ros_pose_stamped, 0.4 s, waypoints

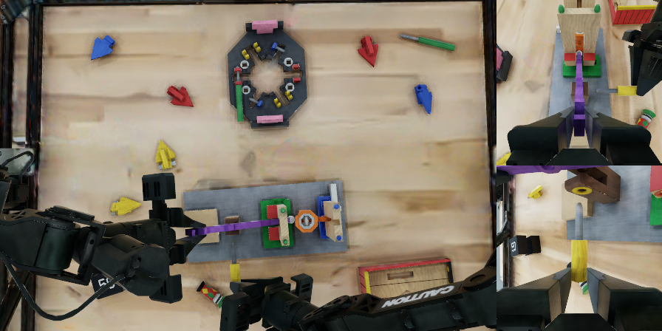R -158 38 73, 22 69 -69, 7 -71 -70, 16. L -62 98 130, 5 -65 -76, -100 -7 -1, 10. Camera 3 -4 870, 5 3 -100, 0 -100 -3
right_pose: {position: {x: -0.1581, y: 0.0375, z: 0.0729}, orientation: {x: -0.918, y: 0.010, z: -0.115, w: 0.380}}
right_gripper: {position: 0.0155}
left_pose: {position: {x: -0.0617, y: 0.0977, z: 0.1297}, orientation: {x: 0.685, y: -0.640, z: 0.257, w: 0.235}}
left_gripper: {position: 0.0100}

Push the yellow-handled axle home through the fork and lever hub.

right_pose: {position: {x: -0.1582, y: 0.0373, z: 0.0726}, orientation: {x: -0.918, y: 0.010, z: -0.115, w: 0.380}}
right_gripper: {position: 0.0000}
left_pose: {position: {x: -0.0614, y: 0.0915, z: 0.1256}, orientation: {x: 0.684, y: -0.642, z: 0.257, w: 0.235}}
left_gripper: {position: 0.0000}
